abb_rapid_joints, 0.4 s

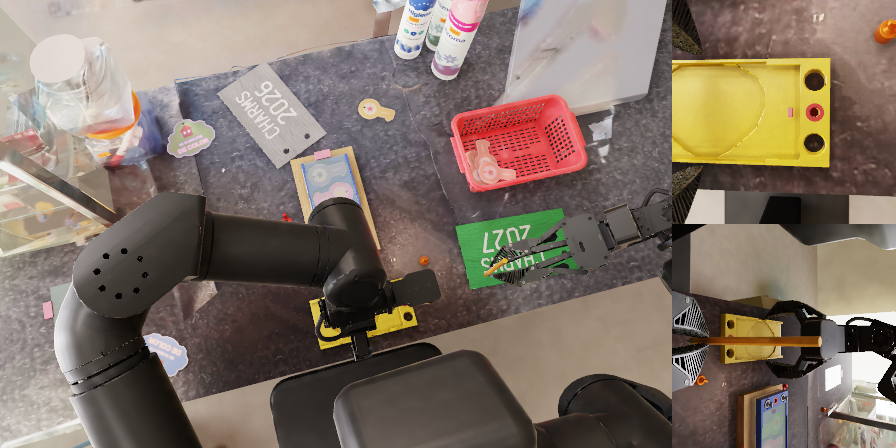R joints 51 -56 -45 -131 -39 7 78, 234 -229 124, -1 88 -48, 100 1 -1, 6. L joints -111 11 -113 -120 127 61 30, 232 10 -1, 0 0 -100, -100 0 0, 94. Camera 166 54 931, 25 -6 -97, -25 -97 0
T_ROB_R: MoveAbsJ [51.4,-55.7,-45.3,-131.1,-39.1,6.9,77.8], vmax, fine, tool0;
T_ROB_R: g_MoveTo 6.4;
T_ROB_L: MoveAbsJ [-111.1,11.4,-113.2,-120.2,127.2,61.3,29.7], vmax, fine, tool0;
T_ROB_L: g_MoveTo 93.9;

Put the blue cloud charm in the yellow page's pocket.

T_ROB_R: g_MoveTo 0.0;
T_ROB_L: MoveAbsJ [-114.5,15.4,-108.9,-121.3,126.1,67.1,22.3], vmax, fine, tool0;
T_ROB_L: g_MoveTo 90.4;
